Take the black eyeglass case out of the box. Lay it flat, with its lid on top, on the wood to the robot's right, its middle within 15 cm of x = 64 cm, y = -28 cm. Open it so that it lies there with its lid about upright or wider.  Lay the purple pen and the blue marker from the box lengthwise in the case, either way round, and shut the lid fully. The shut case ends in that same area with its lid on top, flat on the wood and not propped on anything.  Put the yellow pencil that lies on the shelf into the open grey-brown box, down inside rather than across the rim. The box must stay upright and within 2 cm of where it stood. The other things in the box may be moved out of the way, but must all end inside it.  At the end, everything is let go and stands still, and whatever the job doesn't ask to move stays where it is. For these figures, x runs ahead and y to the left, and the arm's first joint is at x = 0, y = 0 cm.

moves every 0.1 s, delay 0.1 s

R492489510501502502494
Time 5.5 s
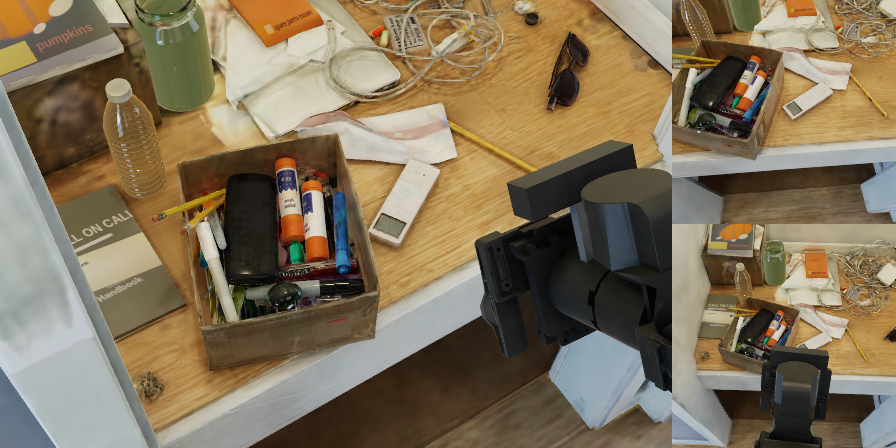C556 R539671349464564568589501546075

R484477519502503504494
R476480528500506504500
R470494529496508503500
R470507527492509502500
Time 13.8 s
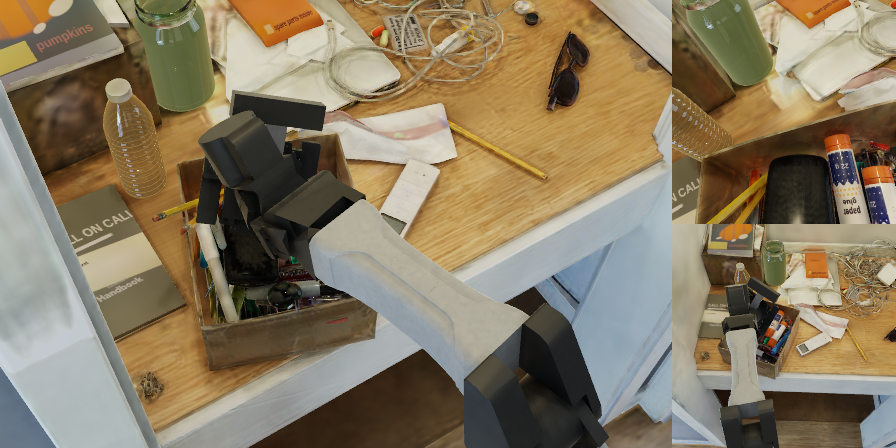C556 R473709399478561576596526507068

R503520499497500498500
R501511499
R499506498
R498500499
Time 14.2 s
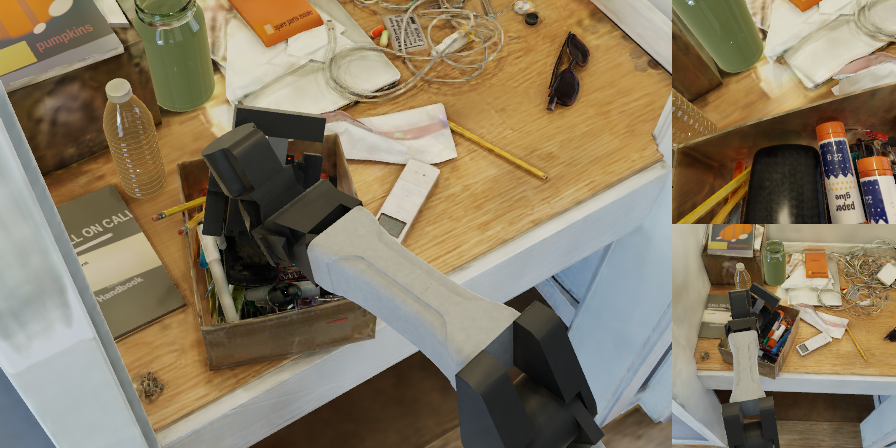C556 R474716399479564574597524507068

R499498499
R499498499
R499498499
R499498500
R500498500
R500497500
R500498500
R500498501
R500498501
R500498501
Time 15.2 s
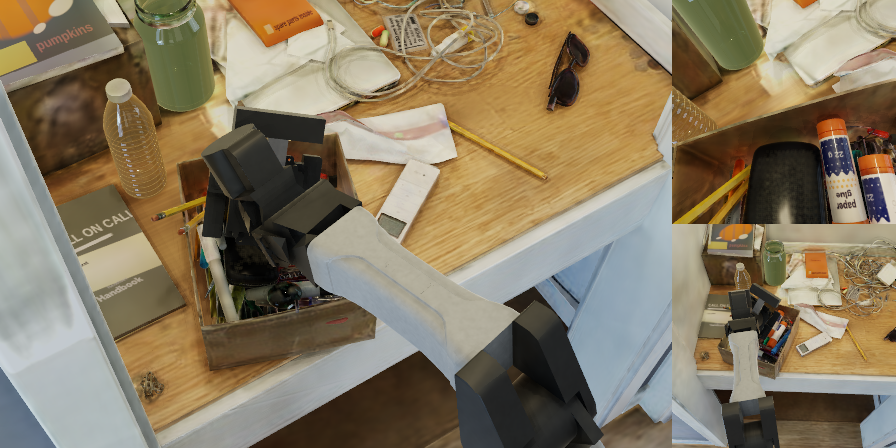C556 R474716398480564574597524506068

R500498501
R500498501
R500498501
hold
R500498501501500500460
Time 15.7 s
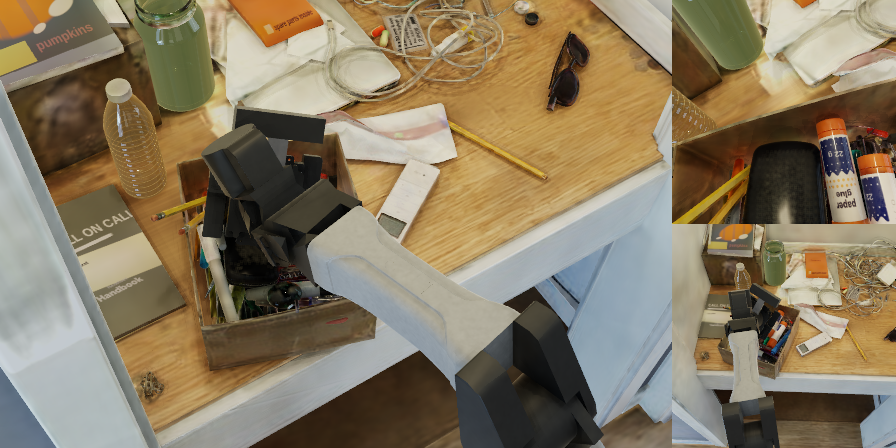C556 R474716398480564574597524506068

R500498501501500500460
R499498501501500500460
R499499501501500500460
R500498501501500500460
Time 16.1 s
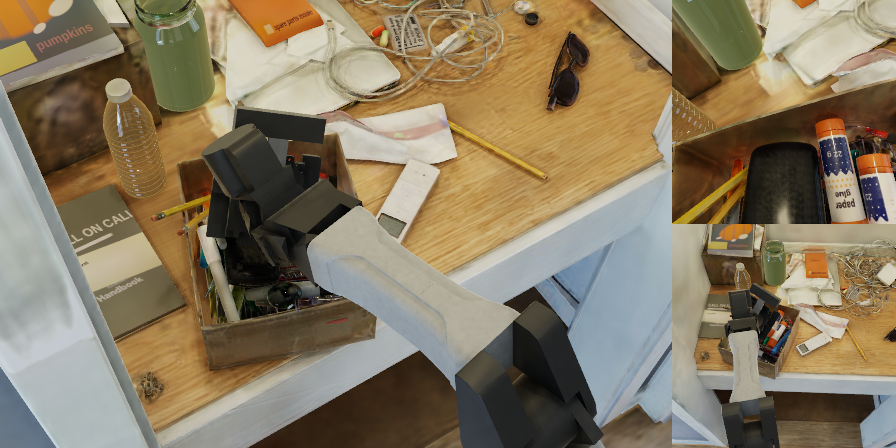C556 R474716399480564574597523506060

R500498501
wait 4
R501488502502500501490
R501478502503500502490
R501453503505500505490
R502429504508500507490
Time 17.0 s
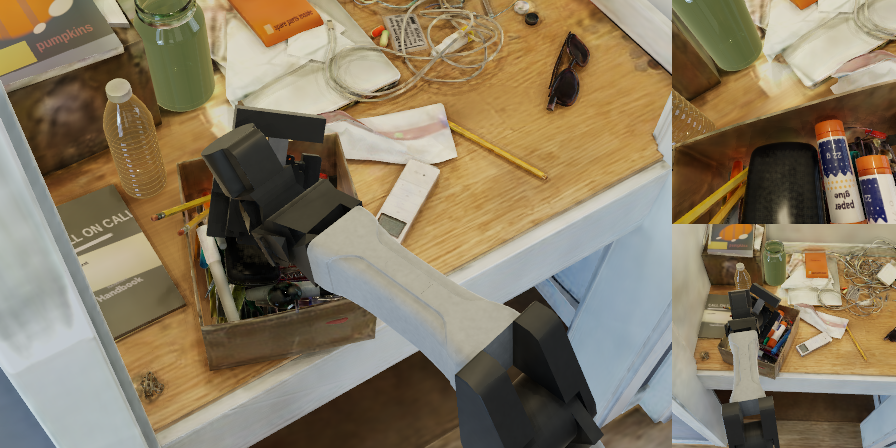C556 R474715399480564574597523506060

R500429504508500508490
R502413506511500510490
R503420505510500510490
R503429504509500509490
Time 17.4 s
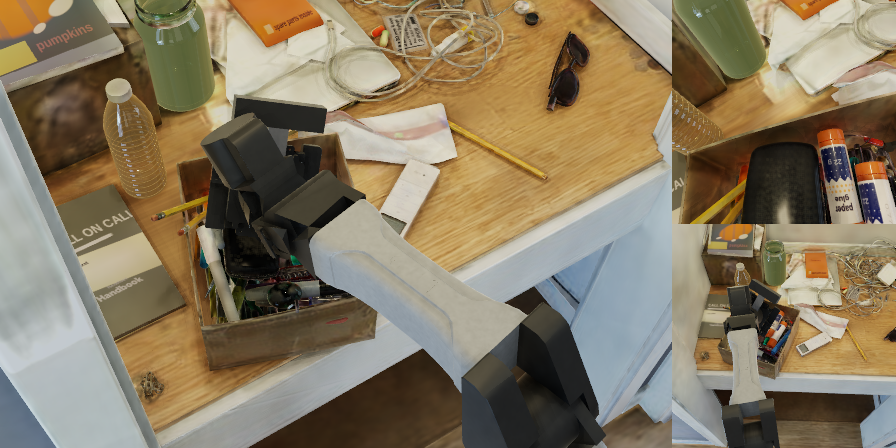C556 R474710399480563575597524506060

R505421505510501510490
R511416507511501510490
R510422506510501509490
R509429505509501508490
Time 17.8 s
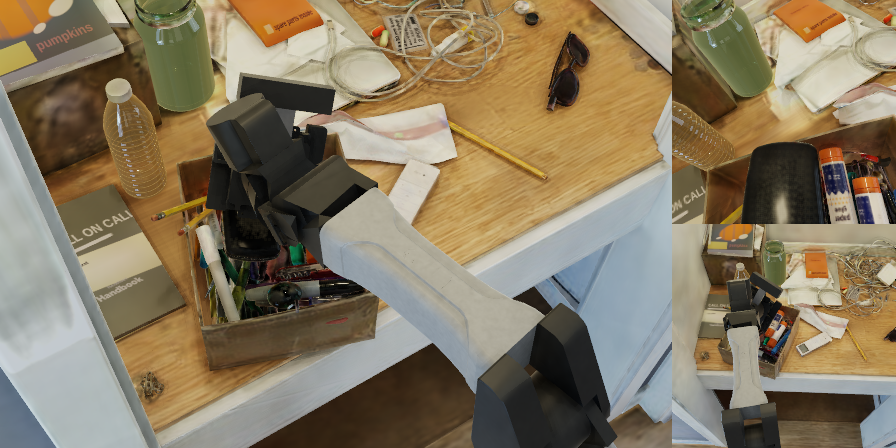C556 R476700401478558578596527507060

R512425505509500508490
R522430510509499506490
R531431517509498505490
R527436514509498506490
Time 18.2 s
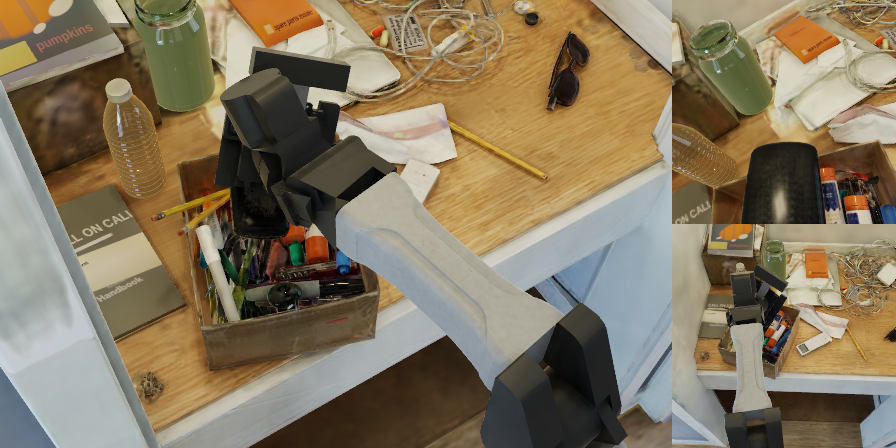C556 R479694403478556580596528507060

R518441508508498506490
R517452506506496504490
R522464509505494501490
R527470513504493500490
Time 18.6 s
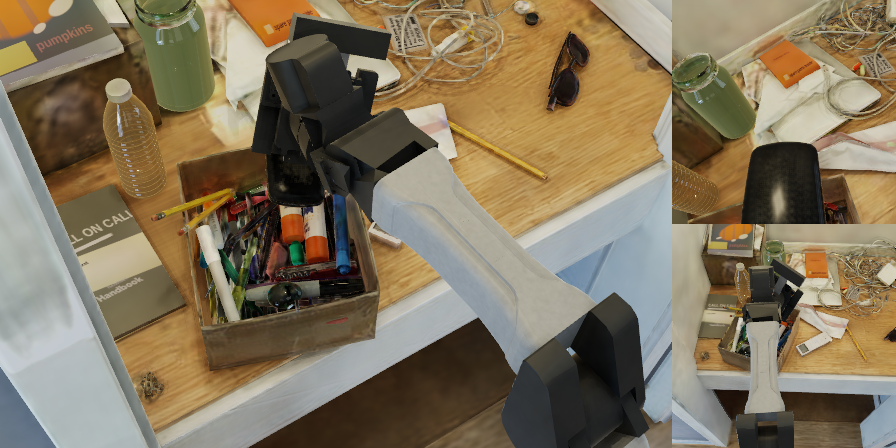C556 R487689410479554581596526507060

R525470511504495501490
R530475511503496500490
R529479510503495499490
R531482510502493498490
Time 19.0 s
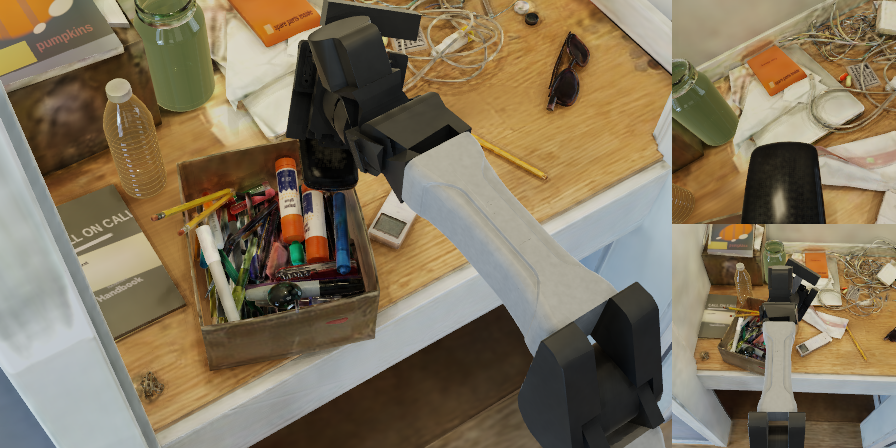C556 R497691416481555581597523508060

R523477506503494499490
R526473509504494500490
R529475510505493499490
R532475511505492499490
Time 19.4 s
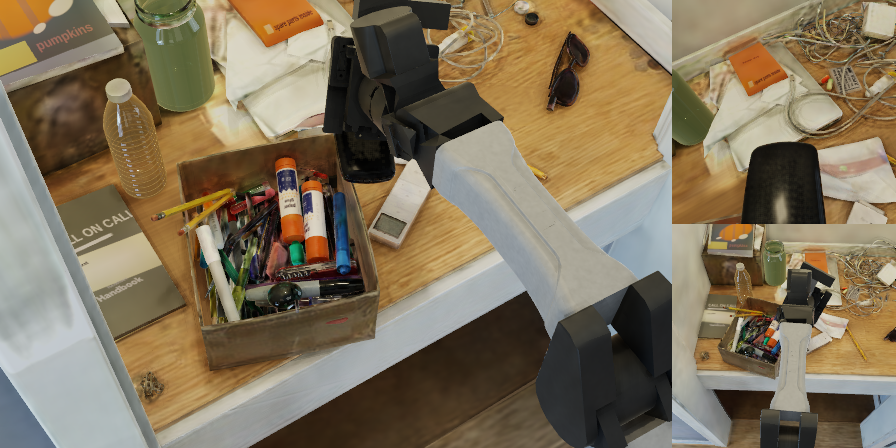C556 R507694422481556580598518511060

R539476511504493498490
R541472512505493498490
R539470512506493498490
R523470505506493500490
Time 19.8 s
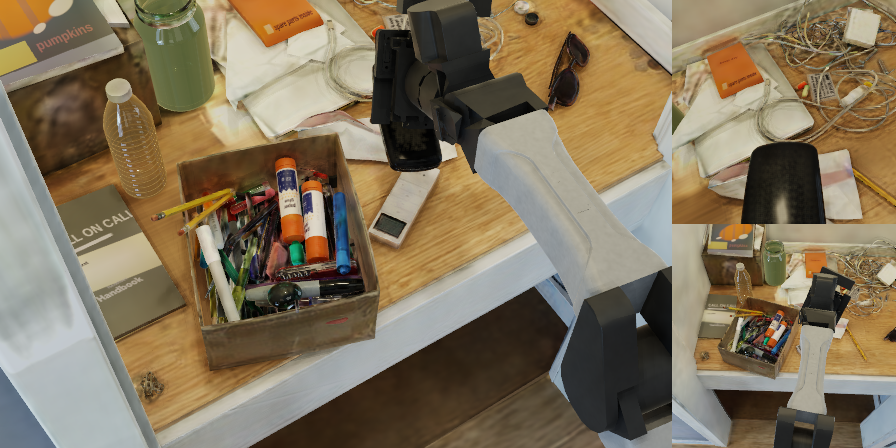C556 R522696428482557580598513513060

R521471504505493500490
R525473504505492499490
R531472506506492499490
R524472503505493500490
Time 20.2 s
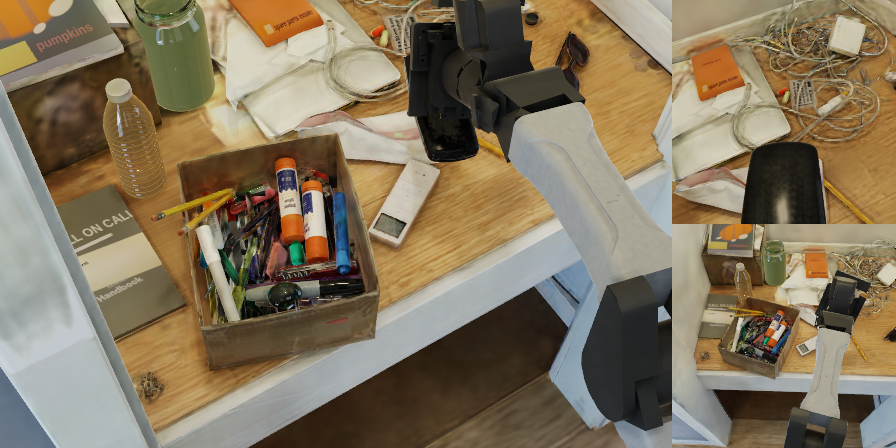C556 R529696431480557580598510517060

R529473503505494499490
R530473503506494498490
R533474504506492498490
R524473501505493499490
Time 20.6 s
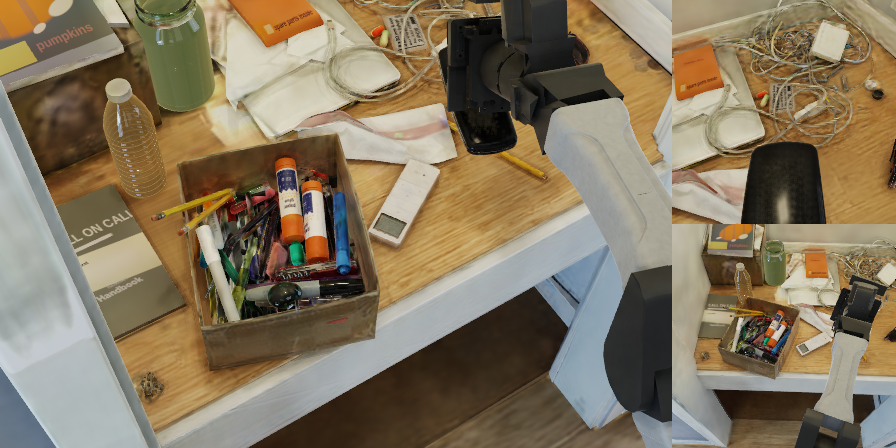C556 R542698435480557580598506520060

R527470502506494499490
R529471502507493498490
R532472503507492498490
R524473500506493498490
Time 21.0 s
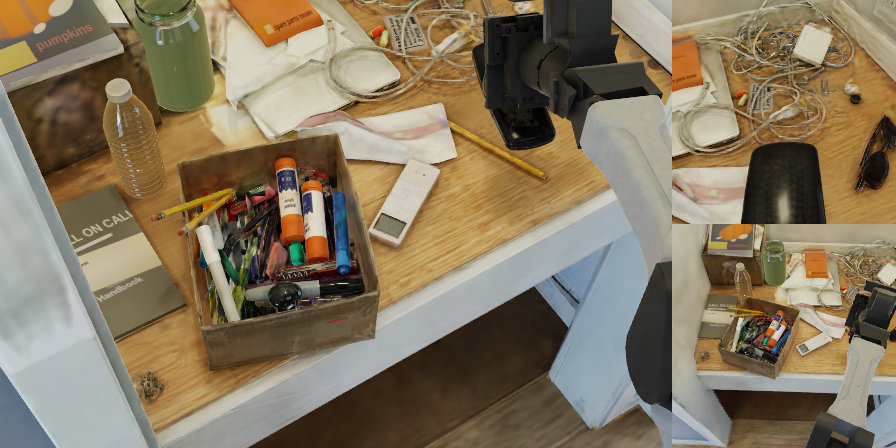C556 R553698437480556580597503523060

R528475500506494498490
R529478500506494498490
R530480500506493498490
R530489500504494498490
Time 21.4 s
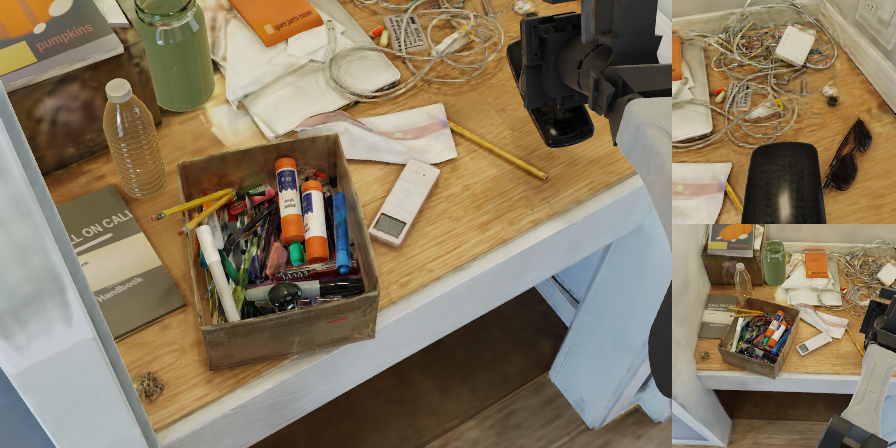C556 R564700439480555581597499525060

R529498500503494498490
R521505500501494499490
R512519498498495500490
R506530499496496501490
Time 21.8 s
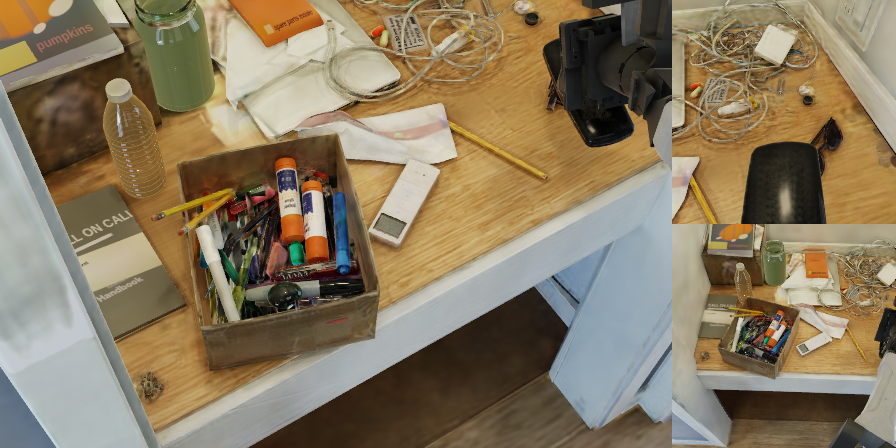C556 R575700440481554582597495526060

R502534498495496501490
R502540496494497502490
R504535496495498502490
R505528497496498502490
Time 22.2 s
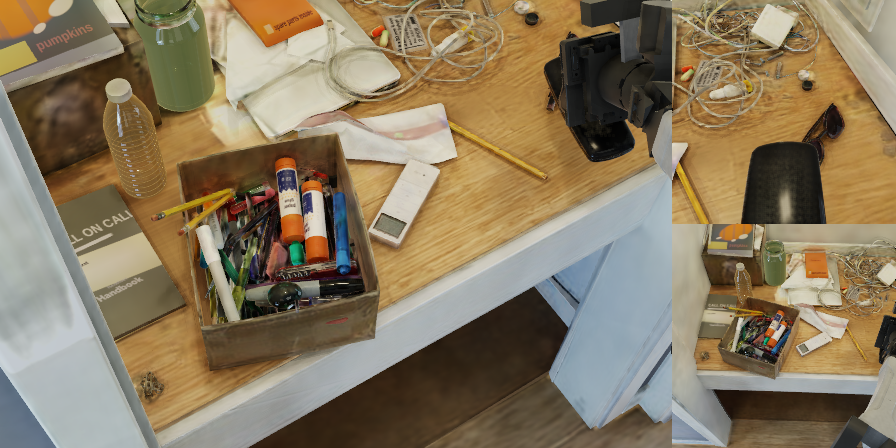C556 R576711440480557580596496527060

R504518497497498502490
R503515497498498502490
R501513497498498502490
R501515497498498502490
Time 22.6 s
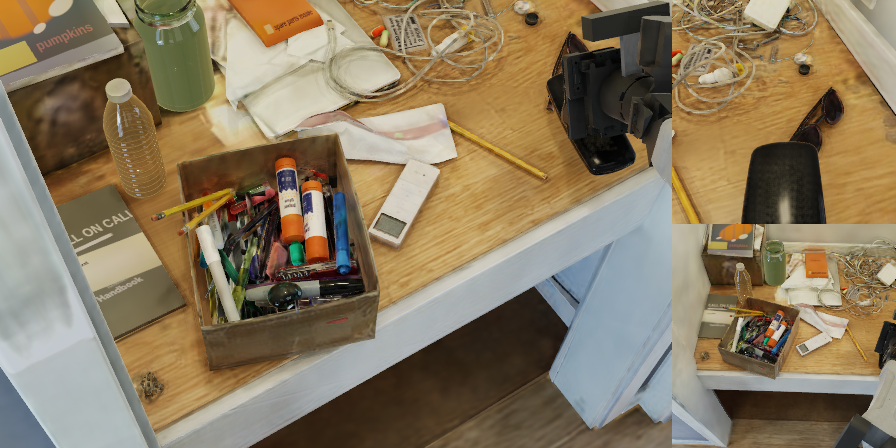C556 R577715440481559579597496526060

R501516496498498502490
R501517496497498502490
R501516495497498502490
R501515496497498502490
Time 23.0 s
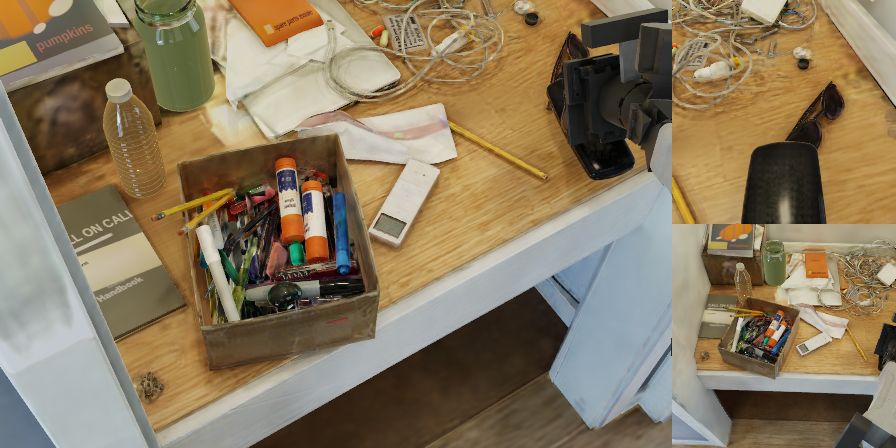C556 R578718440481559578597496526060

R501512496498498503490
R500509497498498503490
R500506497499498502490
R499505497499498502490
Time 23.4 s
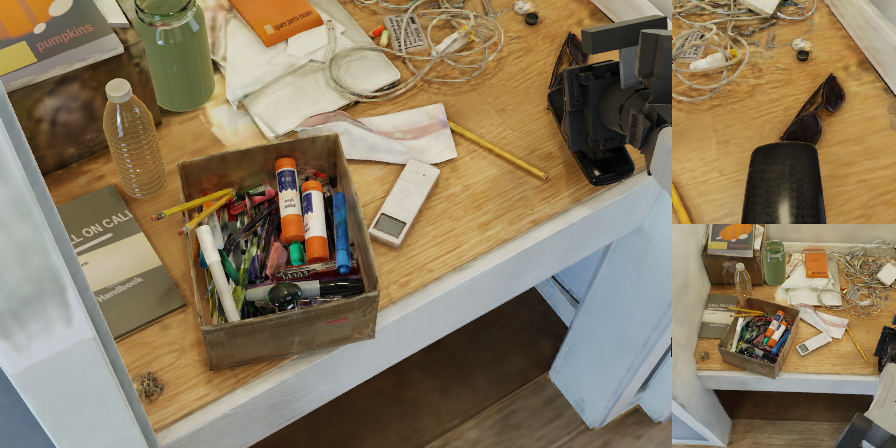C556 R579721440482560578597497525060

R498504497499498502490
R498504497499498502490
R499503497
R500502498
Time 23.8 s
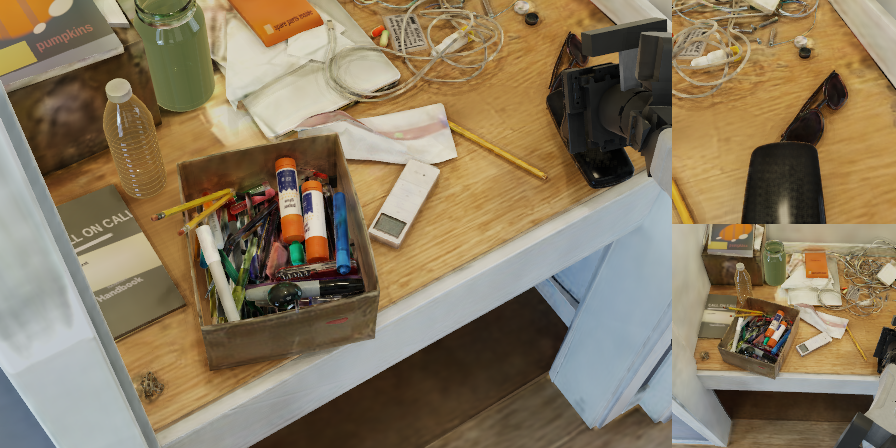C556 R578722439480561577596498527060

hold
R500498500
R499497501
R499497500
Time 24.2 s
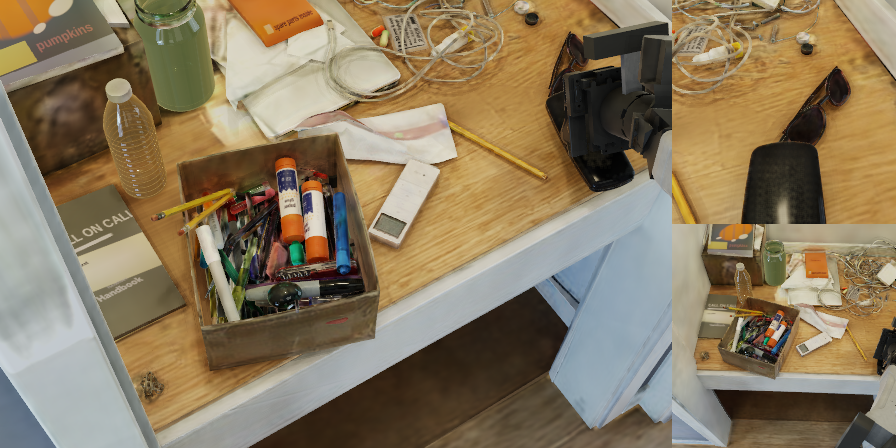C556 R579722439479561577596499527060

R499497500
R500498500
R499497501
R500497501
R500497501
R499497501
R500497501
R500497501
R500497501
R500497501
R500497501
R500497501
R500497501
R500497501
R500499501
R501502501
R502506501
R502511501499501500490
R502515500
R503519500
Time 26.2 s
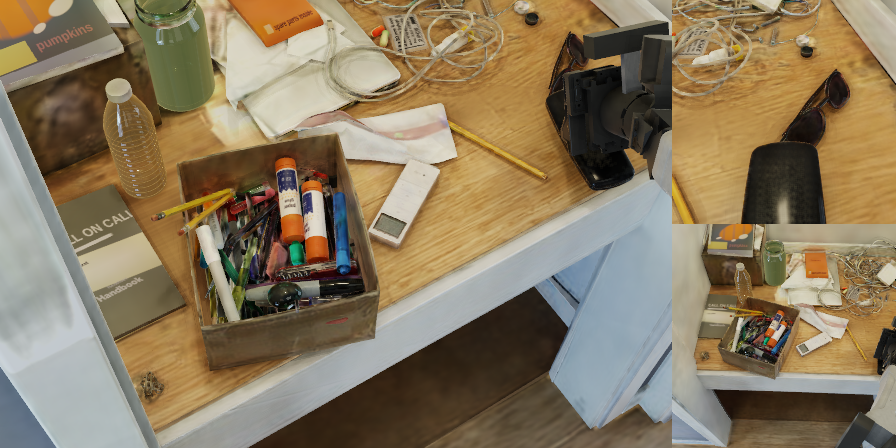C556 R579722440479560577596499527060

R503521500
R504523500
R504524499
R504525499
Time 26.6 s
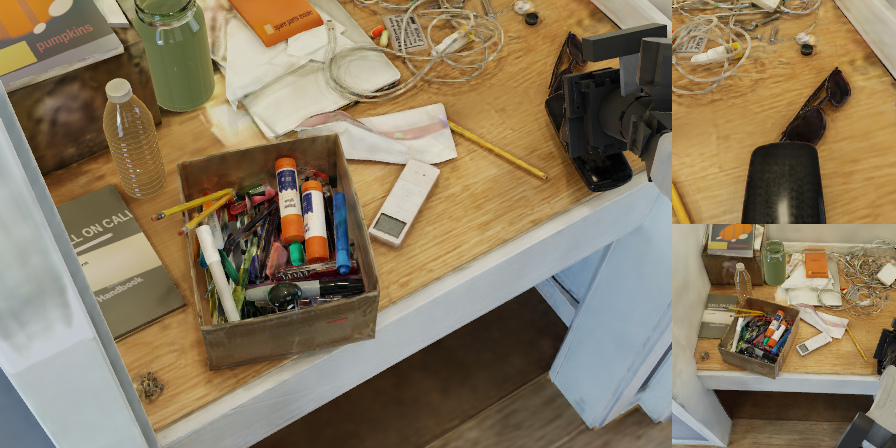C556 R579724440479560577596498527060

R504523498497501500490
R504523496496501500490
R504521496496501500490
R504519496497501500490
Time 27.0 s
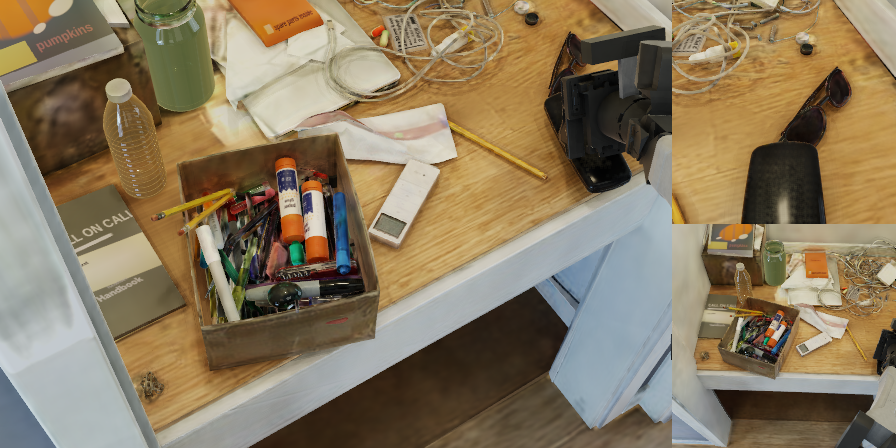C556 R579725441479559578596498527060

R504518496497501500490
R504518496497501500490
R504518496496501500490
R504516496497501500490
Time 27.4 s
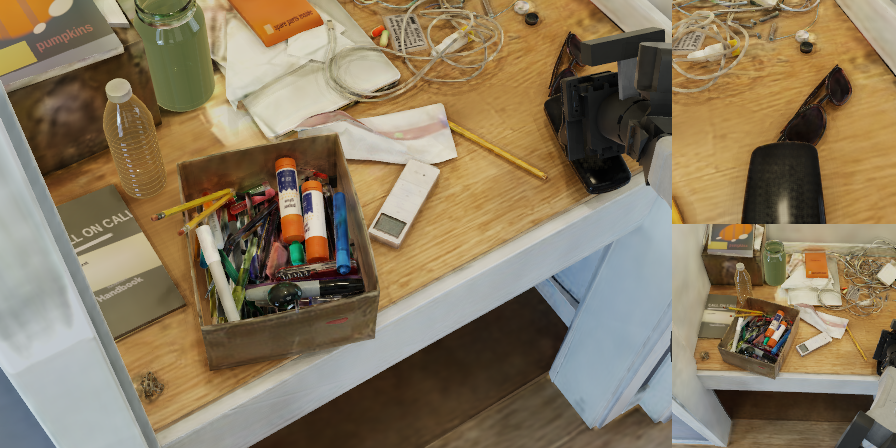C556 R579727440479560577596499527060

R502510497
R501502498
hold
hold
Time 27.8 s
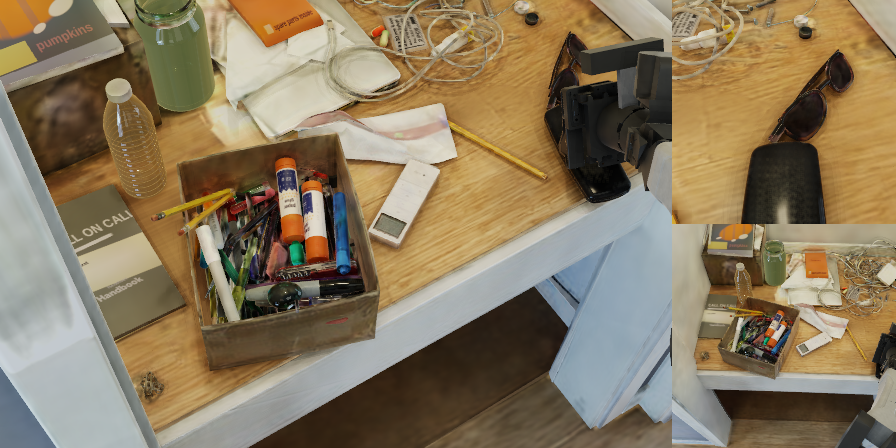C556 R580730440479561576596499527060

R500500499499500500514
R500500499499500500509
R500499499500500500509
hold
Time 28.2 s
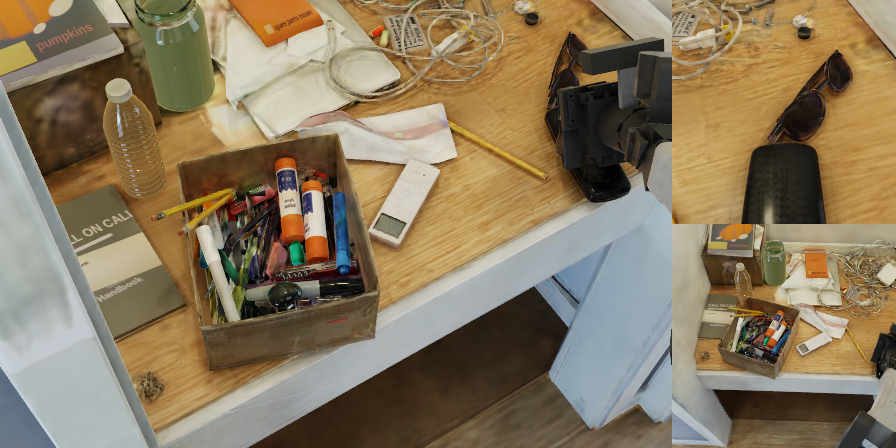C556 R580730440480561576596499526066

hold
R500496501
R500495502
R499495502
R500495502
R500495502
R499495502
R500495502
R500496501
R500496501
R500496501
R500496501
R500496501
R500496501
R500496501
R500496501
R499496501
R500496501
R500497501
R500497501
R500497501
R500497501
R500497501
R499497501
R500497501
R500497501
R500497501
R500497501
R499497501
R499496501
R500496501
R500496501
R500496501
R500496501
R500496501
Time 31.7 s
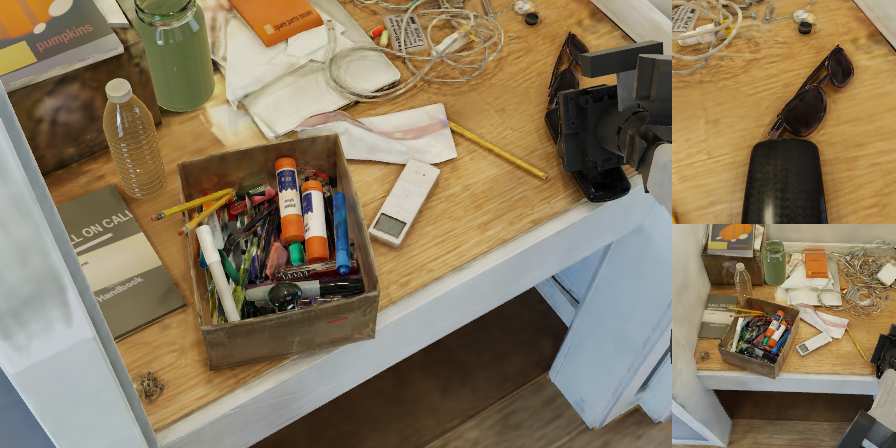C556 R580730439480562576596499526069

R499497500
hold
hold
R499503499
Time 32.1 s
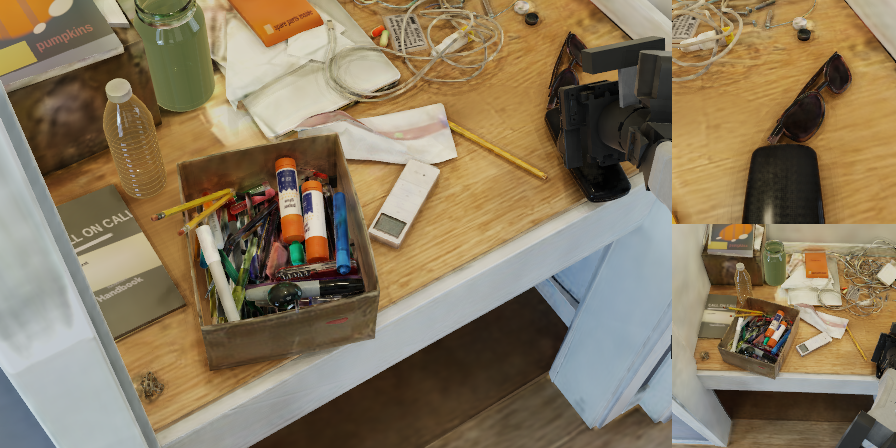C556 R580729440480561577596499526069

R500503499
R500503499
R500503499
R500503499
R500503499
R500503499
R500503499
R500503499
R500503499
R500503499
R499503499
R500503499
R500503499
R500502499
R500503499
R500503499
R500503499
R500503499
R500503499
R500502499
R500502499
R500502499
R500502499
R500502499
R500502499
R500502499
R500502499
R500502499
R500502499
R500502499
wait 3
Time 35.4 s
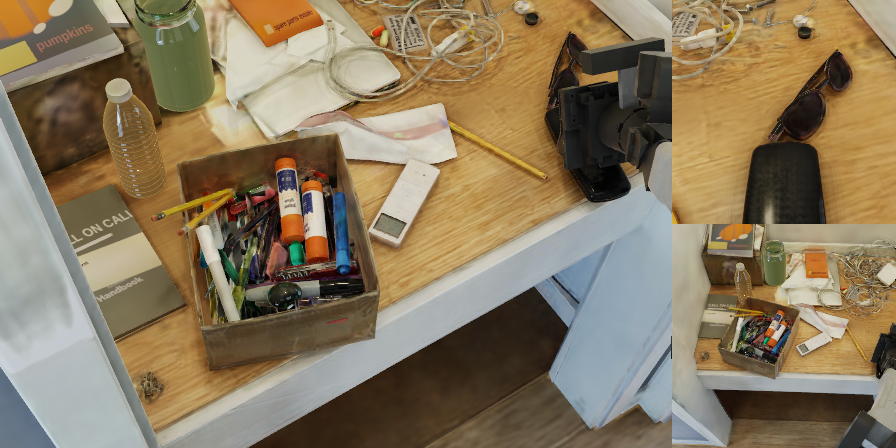C556 R580729439480561576596499526069

hold
R500500500500500500495
R500500500500500500495
R500500501500500500492
R499500501500500500492
R500500501500500500492
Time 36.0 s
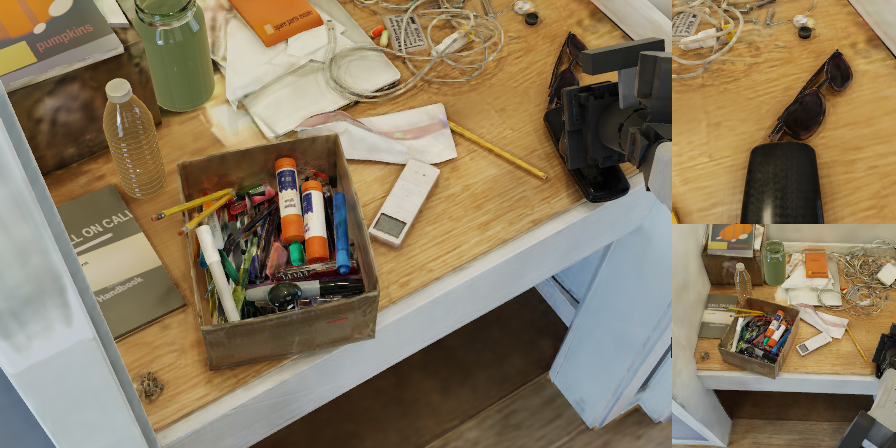C556 R580729439480561576596499527061

R500500501500500500492
R500500501500500500506
hold
hold
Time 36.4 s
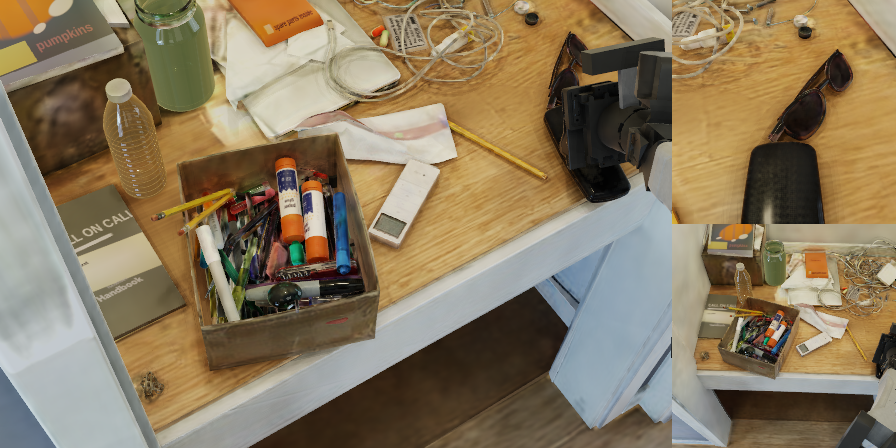C556 R580729439479561576596499527060

hold
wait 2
R497492502502500496500
R495484503504500492500
R496478502506501485500
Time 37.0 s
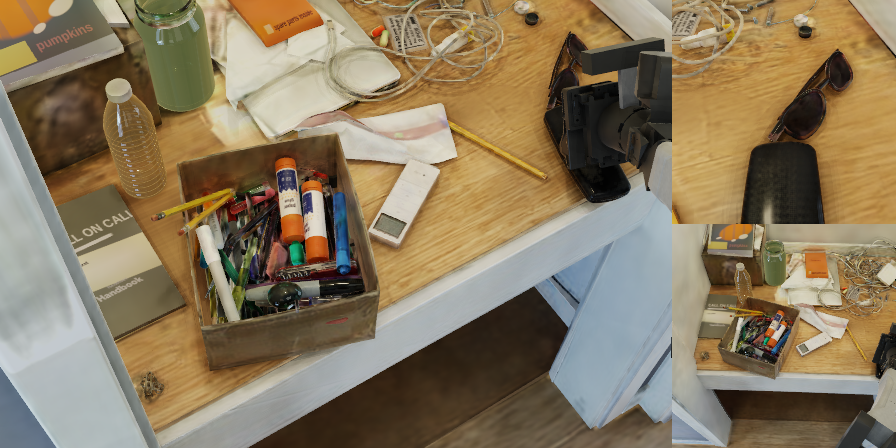C556 R580729439480562576596498527061

R496472502508502478500
R495469501510502474500
R494467501510502473500
R496466500510502473500
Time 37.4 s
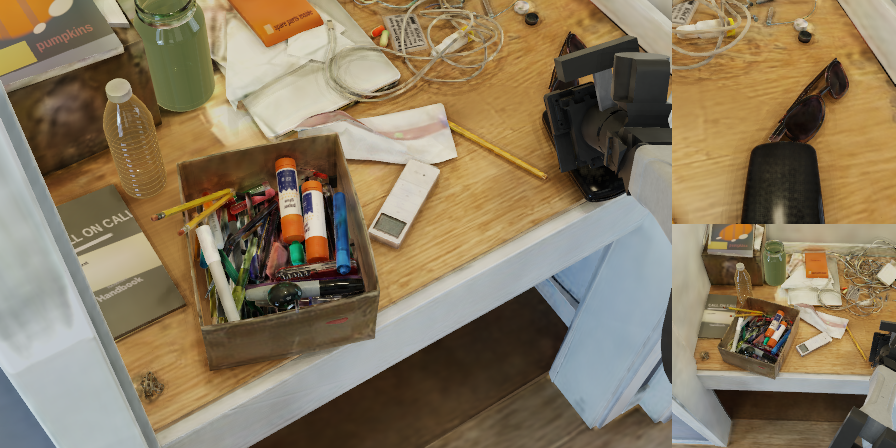C556 R578727440492560579594477527061

R498467499510502472500
R499468498510503472500
R499469498510503472500
R498469496510503472500
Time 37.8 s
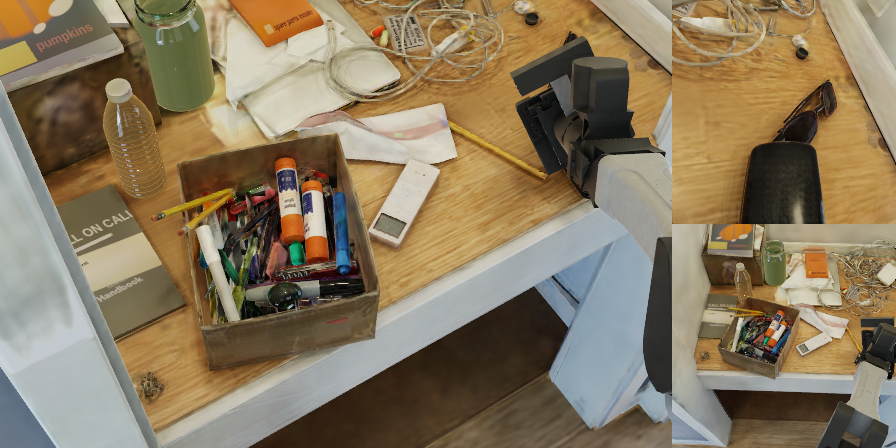C556 R576725440505555584586455525061

R498468495509503472500
R497470494508503472500
R497472494508503473500
R497476493507503474500
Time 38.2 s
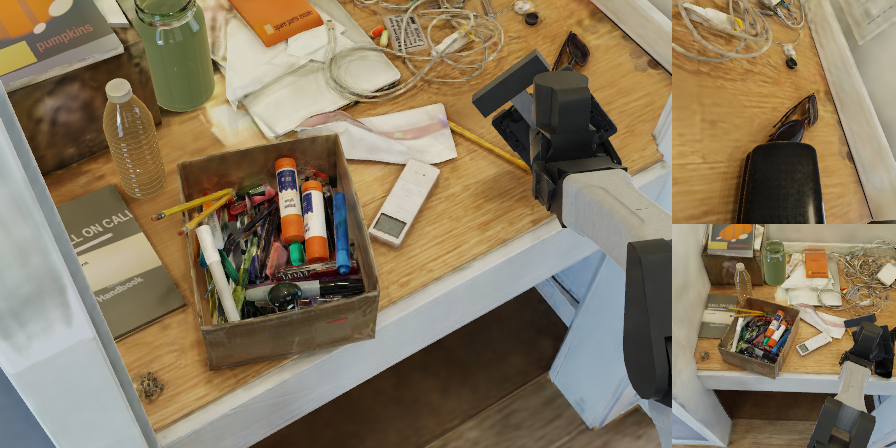C556 R574721440519543588569430519061

R497483492505503475500
R498489492504503479500
R497494490503504480500
R496500488501504480500
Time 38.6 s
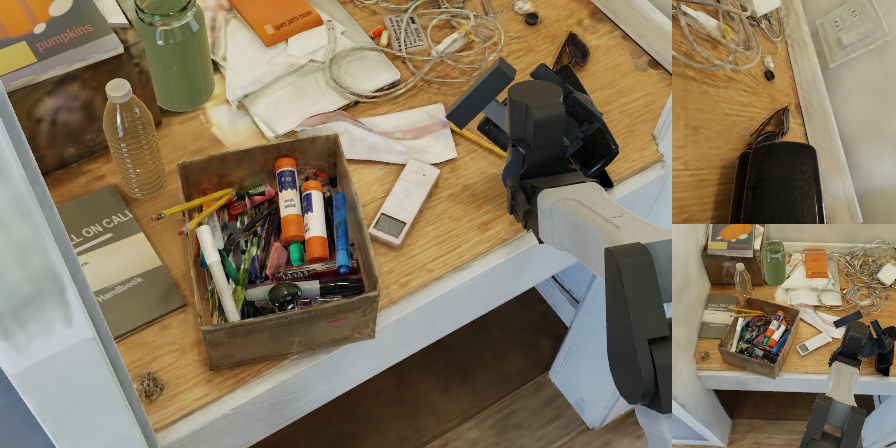C556 R573715440527530591553416512061

R496505487500504481500
R497511489498503486500
R499516490496503491500
R501518491496502494500
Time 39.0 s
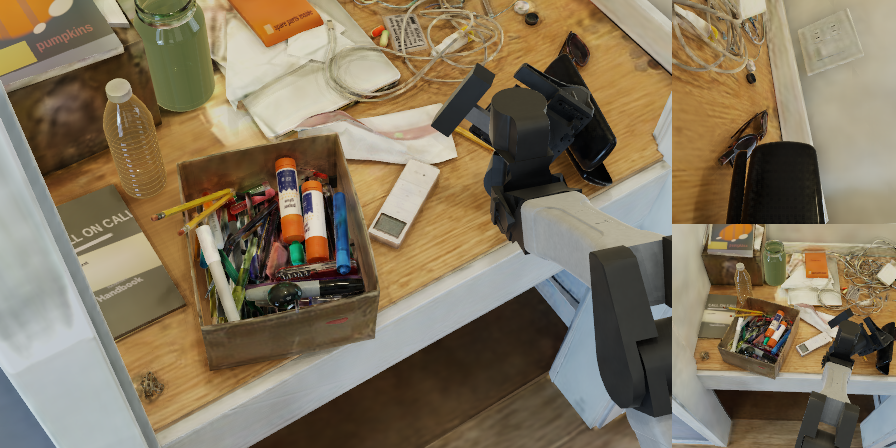C556 R571712439532524592542410508061

R501517492497502496500
R500517493497502497500
R499516493497502498500
R498514494497501498500
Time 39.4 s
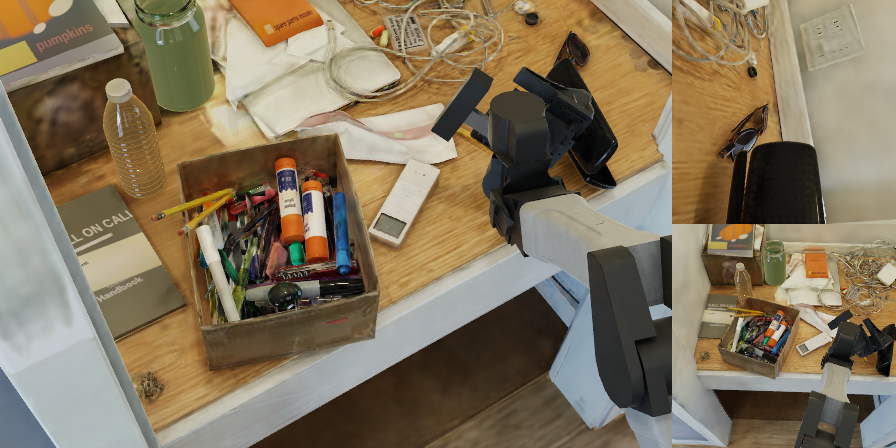C556 R572714438534524591540409509061

R497510496
R497503498
hold
hold
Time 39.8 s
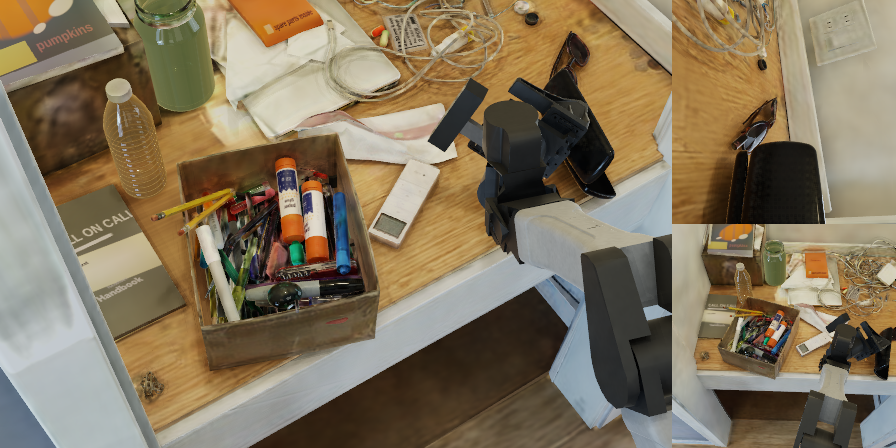C556 R572716437535525590539408510061

hold
R500504500500500500514
R500507500500500500514
R500510500500500500509
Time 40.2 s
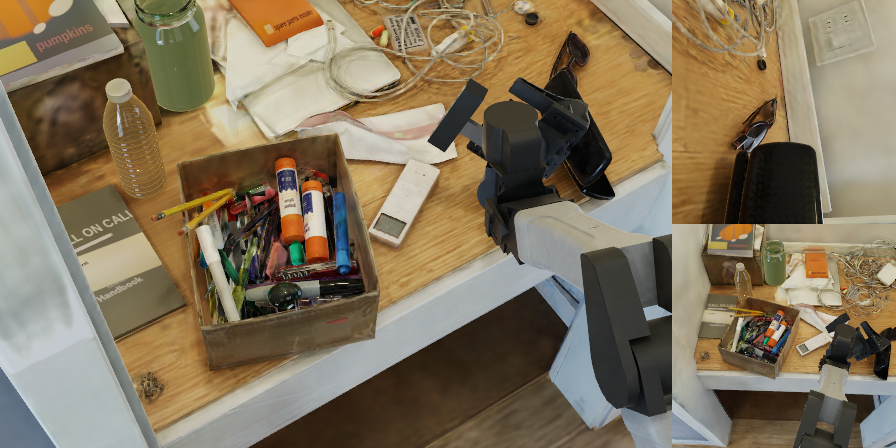C556 R572716437535524591539408510075

R500513500
R501513500
R501512500
R501511500
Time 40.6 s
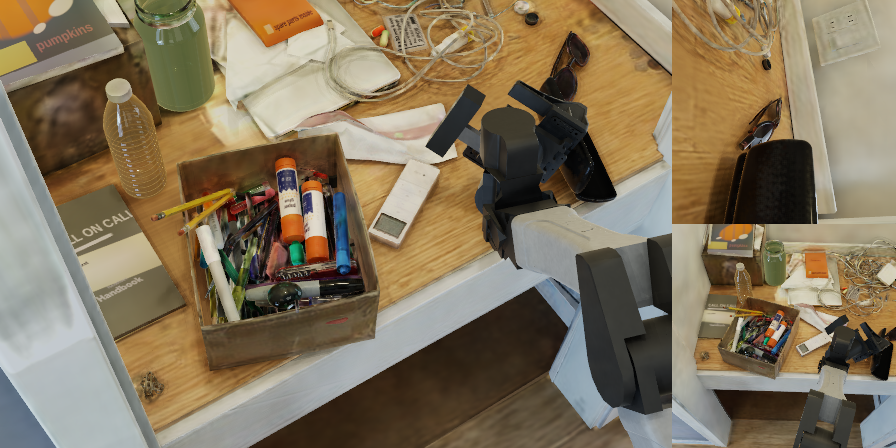C556 R571719437534525591539408510074

R501509500
R501506500
R501504500
R501502500
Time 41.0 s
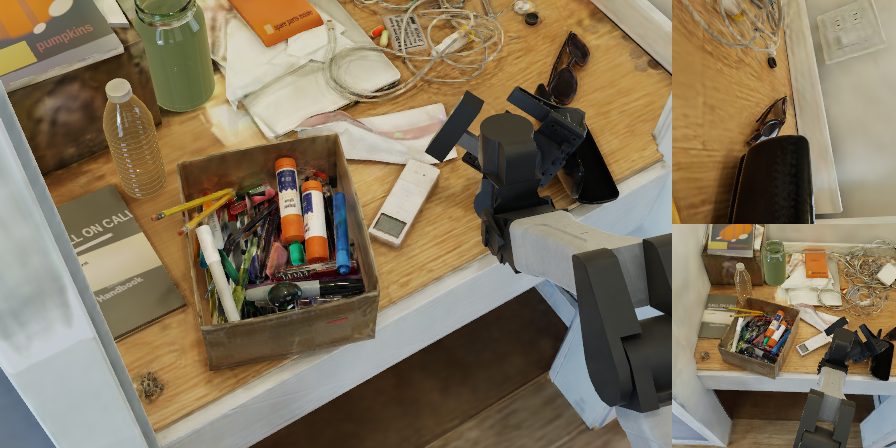C556 R571721437534525591539408510074

R501502500
R501502500
R501502500
R501502500
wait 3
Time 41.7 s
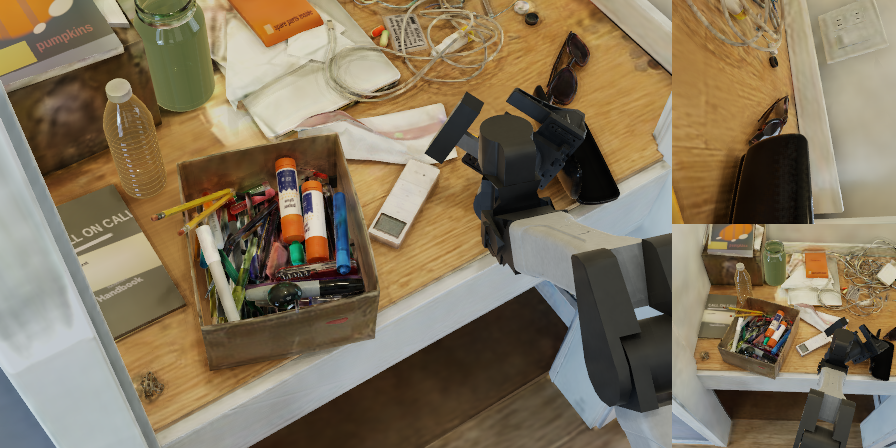C556 R571722437535525590539408510074

hold
R498494501501499501495
R495488501501499501495
R488470503503498501500
R481451504505497502500
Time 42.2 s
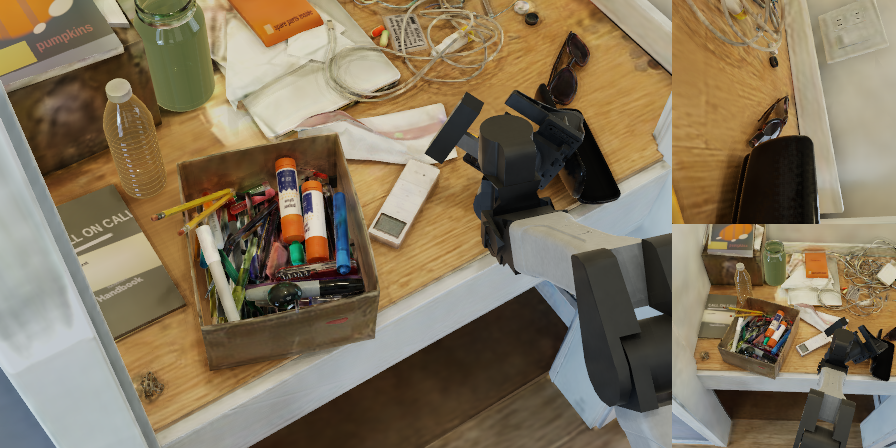C556 R571722437534525590539408511069

R474435506506496503500
R479431508509496504500
R486430510512498505500
R485423511512498506500
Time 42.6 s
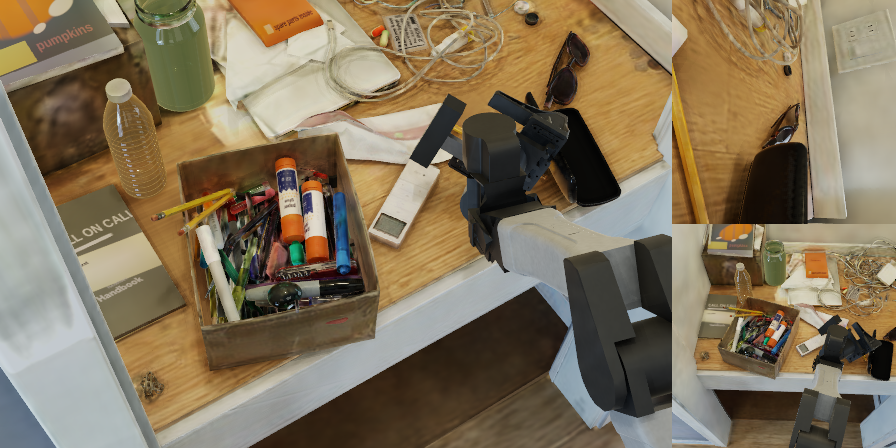C556 R566718436532528591537408515069

R481424507509498511500
R482432505508498511500
R477426503510498516500
R476424499509498522500
